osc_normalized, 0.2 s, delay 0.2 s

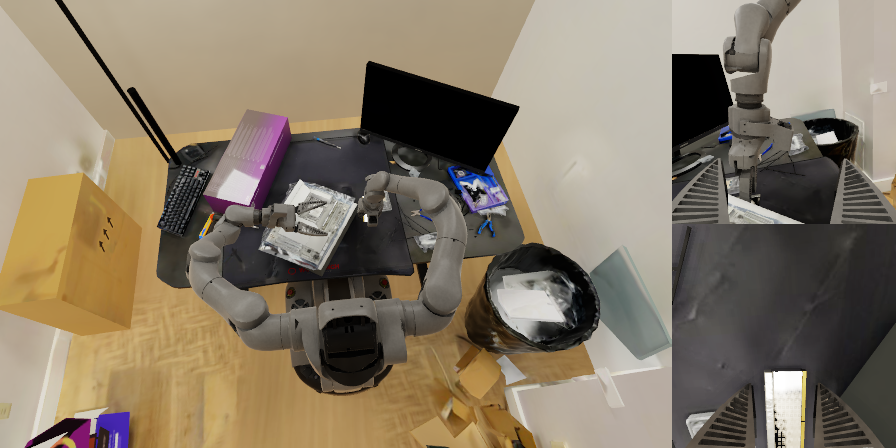R 591 -164 18, 20 -1 -98, 7 100 0, 62. L 489 31 218, -3 -98 -18, -99 6 -14, 118. Camera -196 29 1476, 46 -3 -89, -9 -100 -2

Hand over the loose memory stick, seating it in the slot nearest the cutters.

[-0.002, 0.002, 0.005, 0.004, 0.004, 0.014, 0.05, 0.000, 0.000, 0.000, 0.000, 0.000, 0.000, -1.00]
